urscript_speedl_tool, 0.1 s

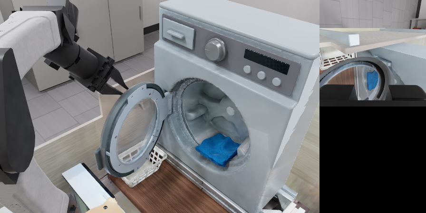R -81 364 549, 48 75 46, 55 -66 50, 12. Camera 688, 0 60 80, 100 0 0

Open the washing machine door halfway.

speedl(in_tool([-0.065, 0.011, 0.013, -0.01, 0.02, 0.00]), a=5)
rq_move(208)
